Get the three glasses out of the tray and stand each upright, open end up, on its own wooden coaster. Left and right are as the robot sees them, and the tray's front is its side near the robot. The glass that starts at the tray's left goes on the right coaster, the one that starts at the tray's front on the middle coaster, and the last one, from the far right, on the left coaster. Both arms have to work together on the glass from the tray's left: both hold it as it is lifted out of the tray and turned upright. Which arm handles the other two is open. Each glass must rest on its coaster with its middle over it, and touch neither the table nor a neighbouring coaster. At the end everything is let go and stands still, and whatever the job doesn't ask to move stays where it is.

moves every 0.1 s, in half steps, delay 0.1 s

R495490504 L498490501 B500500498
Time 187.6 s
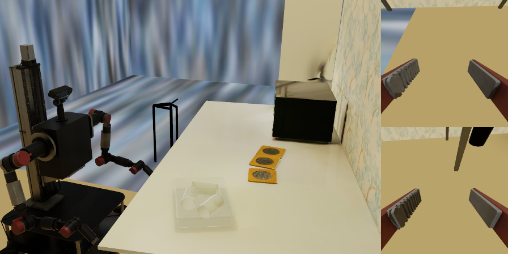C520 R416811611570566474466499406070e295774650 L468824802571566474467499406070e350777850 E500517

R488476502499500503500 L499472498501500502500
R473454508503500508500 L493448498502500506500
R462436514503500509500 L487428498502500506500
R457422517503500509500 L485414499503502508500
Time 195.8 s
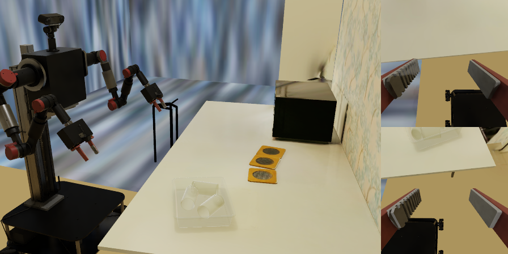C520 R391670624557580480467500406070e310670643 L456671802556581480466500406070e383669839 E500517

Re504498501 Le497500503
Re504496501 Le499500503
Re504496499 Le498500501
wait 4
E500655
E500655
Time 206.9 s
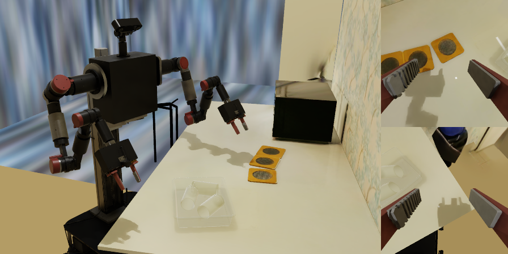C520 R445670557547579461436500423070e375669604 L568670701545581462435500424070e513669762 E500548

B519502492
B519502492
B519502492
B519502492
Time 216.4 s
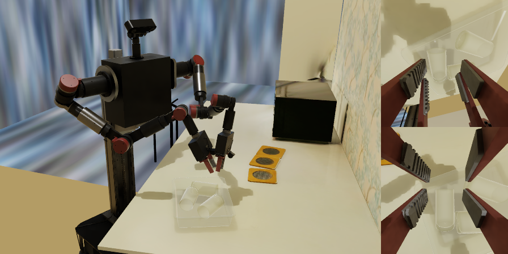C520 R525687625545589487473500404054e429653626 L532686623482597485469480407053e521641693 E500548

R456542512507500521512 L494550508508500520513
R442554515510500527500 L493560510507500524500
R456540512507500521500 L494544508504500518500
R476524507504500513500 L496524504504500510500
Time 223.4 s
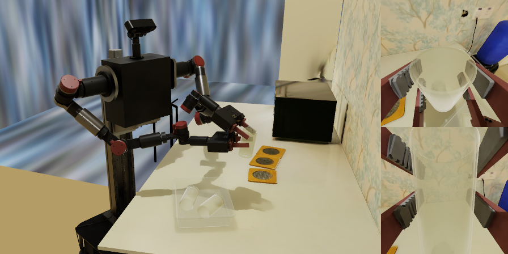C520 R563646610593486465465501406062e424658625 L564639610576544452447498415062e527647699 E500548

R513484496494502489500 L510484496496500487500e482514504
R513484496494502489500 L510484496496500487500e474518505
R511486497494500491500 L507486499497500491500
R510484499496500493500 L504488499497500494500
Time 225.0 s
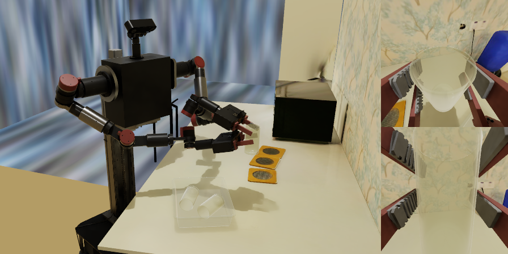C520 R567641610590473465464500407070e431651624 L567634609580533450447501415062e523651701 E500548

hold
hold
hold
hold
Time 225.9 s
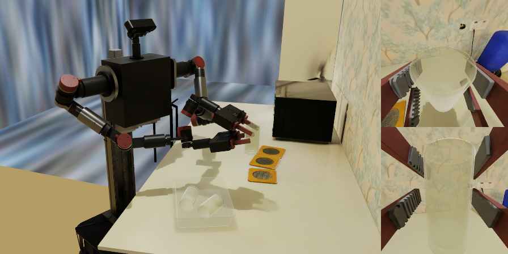C520 R563642612590473465464500407070e426656624 L567634609580533450447501415062e522651701 E500548

R422520504 L511516528500492500500
R424512457 L525532562501480499500
R433498417 L536544591500472500500
R446496410507502504500 L543552606500468500500e476544544
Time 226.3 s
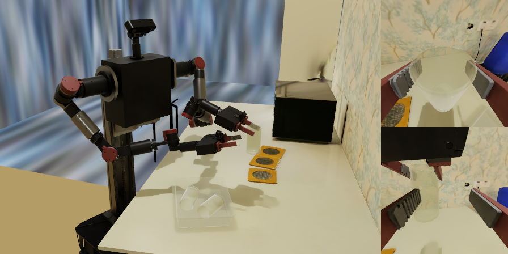C520 R547643604590473466464500407070e410667623 L572640621586533461459501409062e519656706 E500548

R458500423513502507500 L544558611501466499500e471544548
R467504446517504506500 L543562612503466500500
R473506467518504504500 L543558615501466501500
R479512481518504507500 L543556612501466501500
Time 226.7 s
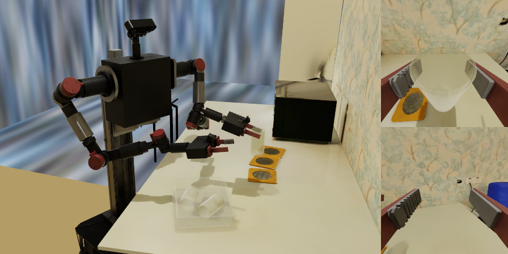C520 R540643593590480462462506408070e402671622 L580650641593532481479501402062e517664714 E500548

R479514487520504509500 L544556614503466500500
R475518488527506513500 L541562611503466500500
R472524491532508516500 L540566609501466499500
R466530497541510519500 L533582591501472499500
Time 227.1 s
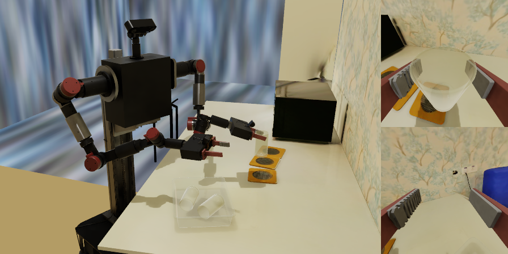C520 R534647590589495455457519412070e400672621 L589662665595532505505500400062e517669724 E500548

R462534498546512522500 L528596574503478500500
R462534501548512520500 L514592543504490501500
R460536502548512520500 L503582514e476512521
R460536502549512522500 L501560504e479506510
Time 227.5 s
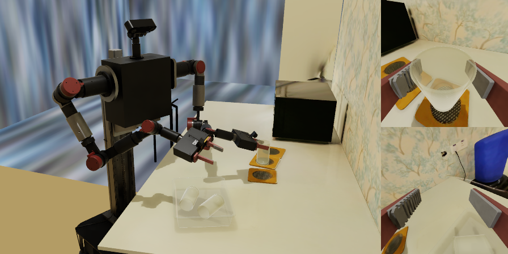C520 R526654589583524450445538426070e402671624 L594681678593532517518501402062e516672732 E500548

R462536504548510523500e538480541 L499536504
R462534504546510522500e541476539 L499516501
R465530504545512520500 L499504501
R470526504537510517500
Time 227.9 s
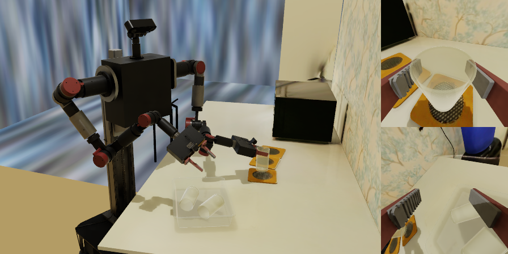C520 R517663589572554458431550447070e409667631 L593688678593532517518502402062e514673734 E500548

R476520501530506513500
R484512501520504509500
R492506500511504506500
R496504501
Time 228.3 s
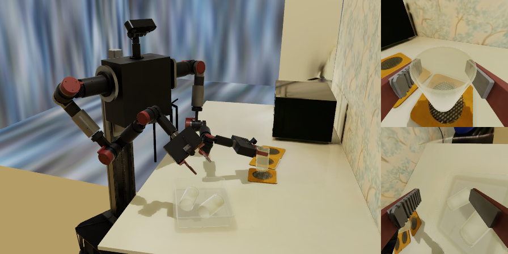C520 R513667589565568466425553461070e415664632 L593688678593532517518502402062e514673734 E500548

hold
hold
hold
L504508496
L507514493
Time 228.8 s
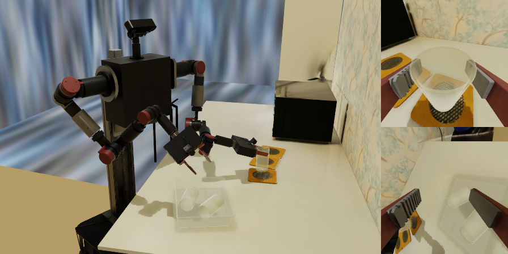C520 R513667589564569467424553462070e416663632 L594688678593532517518502402062e513673733 E500548

L509520492
L509524492
L504520496
L501516499
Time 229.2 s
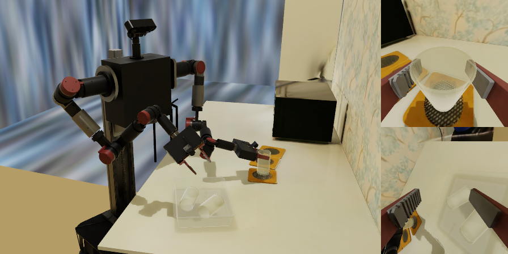C520 R513667589564569467424553462070e416663632 L595693676593532517518503402062e514673732 E500548

L500512500
L500508500
hold
hold
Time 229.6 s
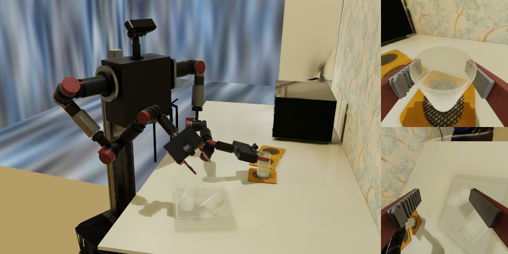C520 R513667589564569467424553462070e416663632 L595695676593532517518502402062e514673732 E500548

hold
hold
R494504500506500503500 L500500500499498499514
R490508501513502504500 L500500500500498500508
R479518501527506513500 L500500500500500500505
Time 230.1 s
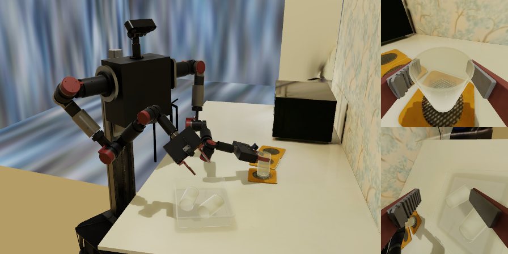C520 R512668589563571468423553464070e417662632 L595694676593532518518502402067e514673732 E500548

R467526501538510519500
R465528501545512520500 L493494499
R463532503546512522500 L487490498
R460532502546512522500 L475478497
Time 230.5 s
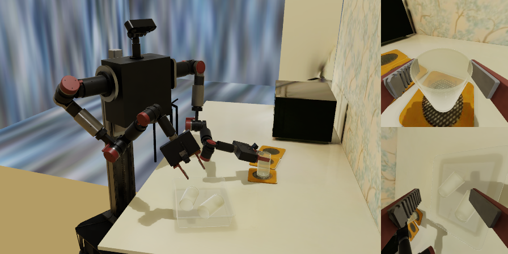C520 R505674589550585487414548485070e423657628 L595694676593531518518501402070e513673732 E500548

R459532501546512522500 L462468493
R459532501548512523500 L449450488
R460532502548512523500 L441436488
R466546508546512522500 L448416490
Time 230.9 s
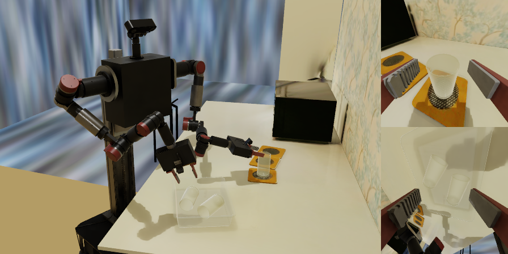C520 R495683591533592519406532511070e428652619 L584683674593531518518502402070e509672729 E500548

R470560512546512522500 L455400491
R490564518527508513500 L468412495
R508566526510502504500 L477426494
R511546520 L486448497
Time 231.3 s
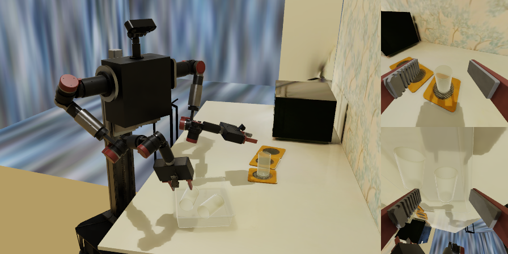C520 R492694593526589536404519522070e428651614 L577666673593531518518502402070e506670724 E500548

R507530513 L492466497
R503512506 L496486499
L499496499
hold
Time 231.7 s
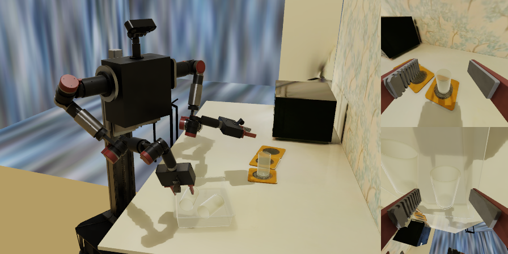C520 R493700595526589537404518522070e427652616 L576660672593531518518502402070e507669721 E500548

hold
R503508506
R504516510
R507534516
R513548521
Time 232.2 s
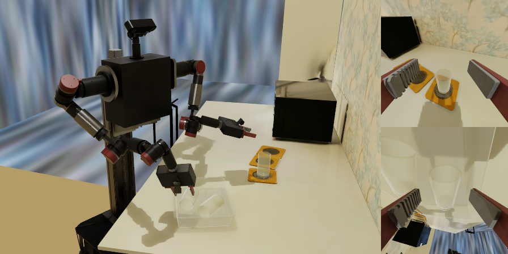C520 R494702597526589537404518523070e427653617 L576660672593531518518502402070e507669721 E500548

R513548521
R500500500
R500500500 B500500500
R506492492
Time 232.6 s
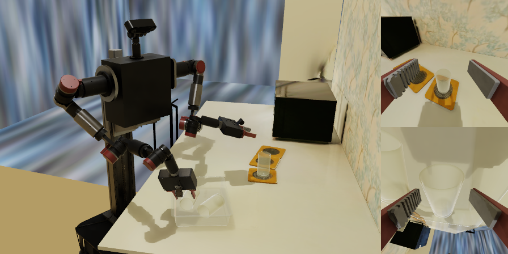C520 R495707600526589538404518523070e426654619 L576660672593531518518502402070e507669721 E500548

hold
hold
hold
R501502501499502501500
R501502504500502506500
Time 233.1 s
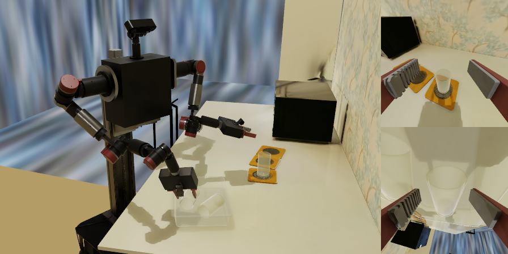C520 R496706599526589537404518523070e426653618 L576660672593531518518502402070e507669721 E500548

R501504507501500513500
R504506507501500518500
R507508510501502518500
R507510513503502520500
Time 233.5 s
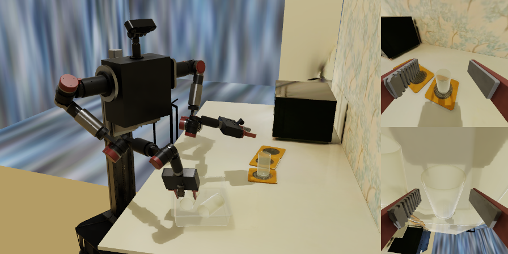C520 R496708601515591538403506524070e429649615 L576660672593531517518502402070e507669721 E500548

R504516513501500516500
R504518513500500511500
R504524513500500508500
R504530513
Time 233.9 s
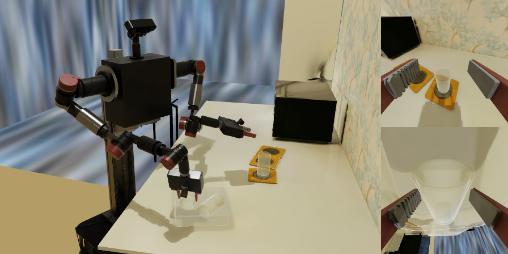C520 R497712604507592539403497524070e432645612 L576660672593531517518502402070e507669721 E500548

R501522507
R500514506
R500506503
hold
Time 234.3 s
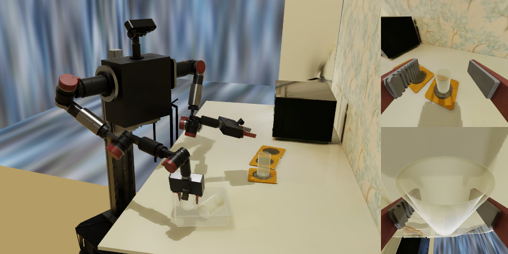C520 R498715605506592539403496524070e432645611 L576660672593531517518502402070e507669721 E500548

hold
hold
R500500500500500500493
R500500500500500500493
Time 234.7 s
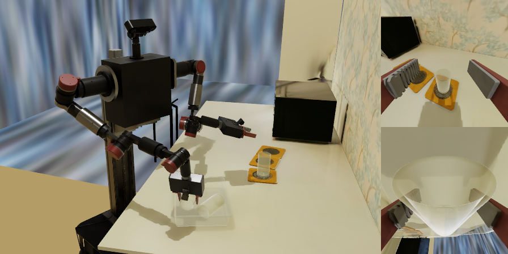C520 R498716605506592539403496524067e432645611 L576660672593531517518502402070e507669721 E500548

R500500500500500500486
R500500500500500500486
R500500500500500500487
R500500500500500500493
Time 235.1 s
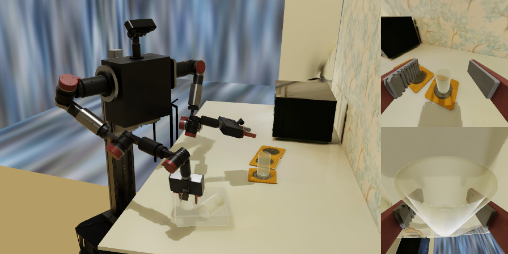C520 R498716605506592539403496524062e432645611 L576660672593531517518502402070e507669721 E500548

R500500500500500500493
R500500500500500500493
hold
hold
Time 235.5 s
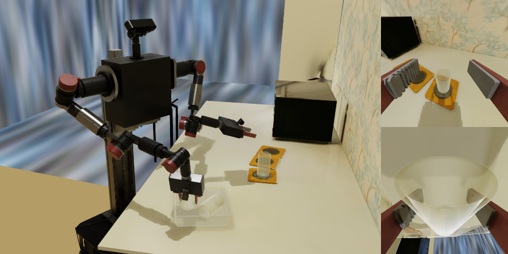C520 R498716605506592539403496524062e432645612 L576660672593531517518502402070e507669721 E500548

hold
R500490500
R500478500
R500450500
R500428500
R501404499496498499490
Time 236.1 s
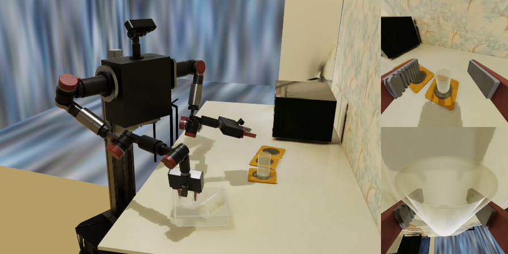C520 R497709605506592539403496525062e433644613 L576660672593531517518502402070e507669721 E500548

R504384496492496497490
R511394486476484490490
R514412475460474483490
R516440473455472483490
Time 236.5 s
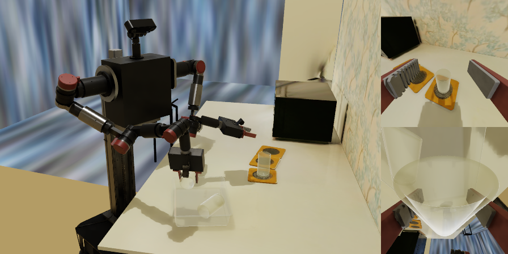C520 R498687602508596527401504517062e436640616 L576660672593531517518502402070e507669721 E500548

R517462472455474483490
R514472472455472483490
R514474472455472483490
R517472472455474483490
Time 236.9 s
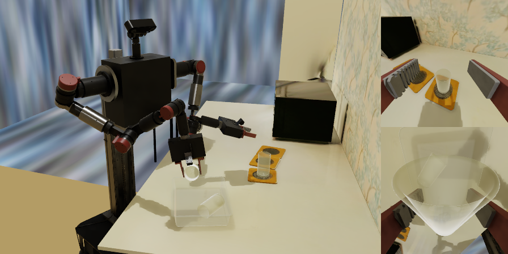C520 R503677595521597492403520488062e434645622 L576660672593531518518502402070e507669721 E500548

R514474472456474484490
R514474472456472484490e465544493
R516474470455472483490e459546487
R516474470453472481490
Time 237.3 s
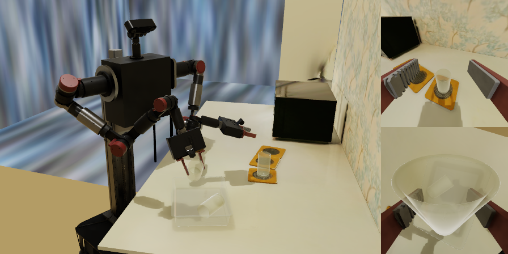C520 R506671590535588469410523464062e428652623 L576660672593531518518502402070e507669721 E500548

R514474472455474483490
R513472470453474484490
R513472470455474483490
R514472472455472483490
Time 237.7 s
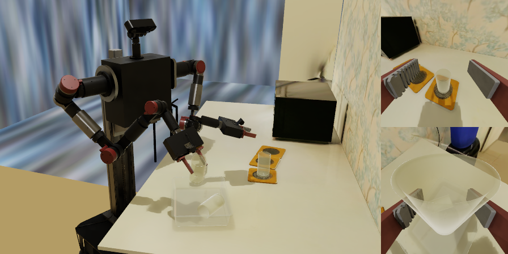C520 R509665584554568451423517439062e417662620 L576660672593531518518502402070e507669721 E500548

R514472472456472484490
R511480477465478487490
R509482480469482489490
R504488487479488493490
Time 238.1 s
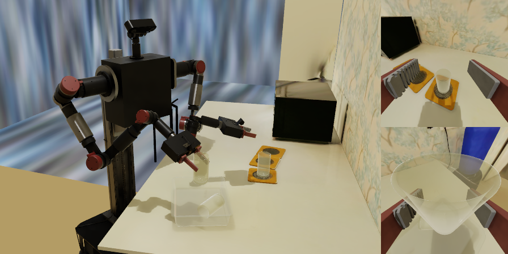C520 R513660579571546446437505422062e405669612 L576660672593531518518502402070e507669721 E500548

R503492492487494496490
R501496496494498497490
hold
hold
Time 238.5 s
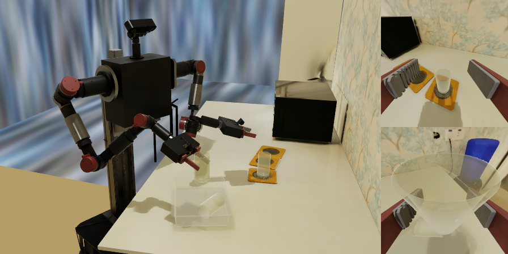C520 R513659578574539446441500419062e401670609 L576660672593531518518502402070e507669721 E500548

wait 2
B499505505
B498510511
B497514516
B497518518
B497518519
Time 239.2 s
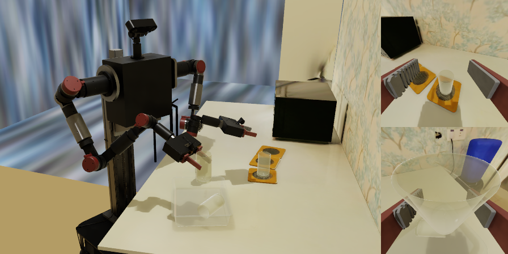C520 R517659582575539447442500418062e404670610 L578660677593531519520502402070e508669724 E500548

B497519519
B497519519
B497519519
B497519519
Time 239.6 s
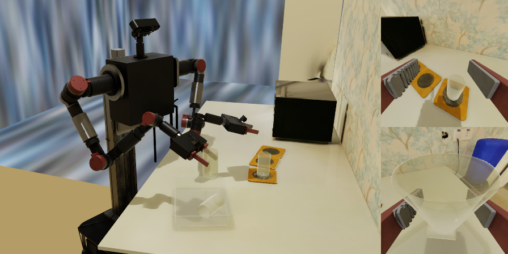C520 R523659588577539449445500416062e409670613 L581660685592531522523502403070e509669730 E500548

B497518519
B497518520
B497518520
B497518520
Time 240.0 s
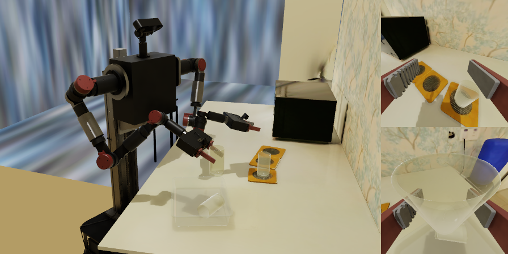C520 R530659596579539452448500415062e415670617 L584660695591531526526502404070e511669737 E500548

B497519520
B497519519
B497519519
B497519519
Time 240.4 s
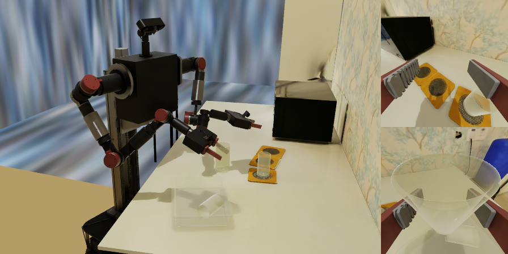C520 R536659604580539455451500413062e421670620 L587660705590531529530502405070e512669745 E500548

B497518519
B497518519
B497518520
B497518520
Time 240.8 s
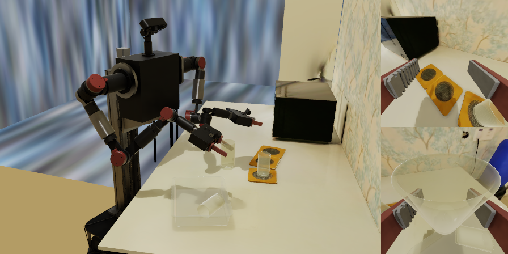C520 R542659612582539458454500411062e426670624 L589660715589531532533502406070e513669752 E500548

B497519520
B497519519
B498519519
B498519519
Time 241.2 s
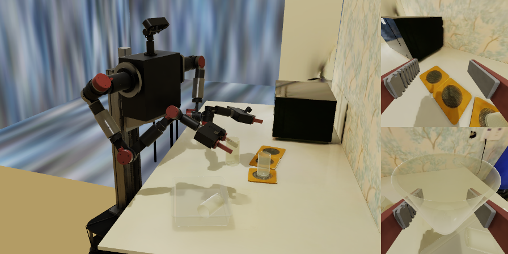C520 R548659620583539461458500409062e432670628 L591660725588531536537502407070e514669759 E500548

B497518520
B497518520
B497518520
B497518520
